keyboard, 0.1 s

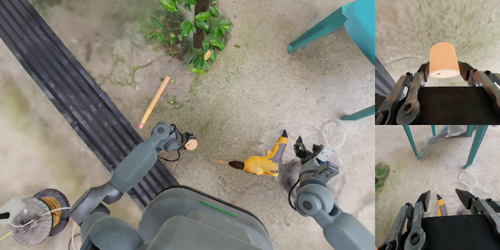R 369 954 14, 24 76 61, 85 14 -51, 66. L -119 1123 10, 27 96 -9, 68 -12 72, 60. Camera 1189, -12 99 9, 99 12 0

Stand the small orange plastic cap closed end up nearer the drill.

L> d5 s5 k3 q1 l2 x41
